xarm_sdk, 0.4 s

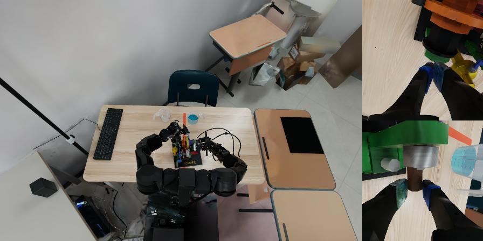R 366 -106 61, 57 44 -69, 73 11 67, 17. L 328 63 119, 2 -1 -100, -91 -43 -1, 0. Camera -172 31 1268, 50 0 -87, 3 -100 2
right.set_servo_cartesian([365.5, -105.6, 61.1, 136.0, -15.4, 112.6])
right.set_gripper_position(153)
left.set_servo_cartesian([328.1, 62.5, 119.2, -179.4, -0.8, -64.8])
left.set_gripper_position(0)

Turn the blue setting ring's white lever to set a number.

right.set_servo_cartesian([357.0, -107.1, 58.1, 135.9, -15.3, 112.7])
right.set_gripper_position(0)
left.set_servo_cartesian([320.3, 65.4, 107.2, -180.1, 0.2, -64.1])
